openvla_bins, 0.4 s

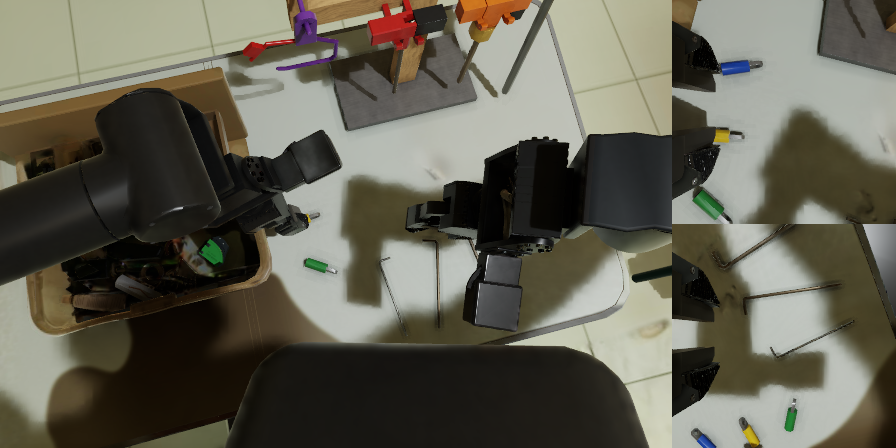R 135 4 703, -19 13 97, -97 -16 -17, 23. L -70 -39 771, 23 -3 97, 42 90 -8, 33. Camera 780, 0 -23 -97

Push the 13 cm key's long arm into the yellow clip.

121 141 138 127 132 110 69 128 133 130 120 129 132 102
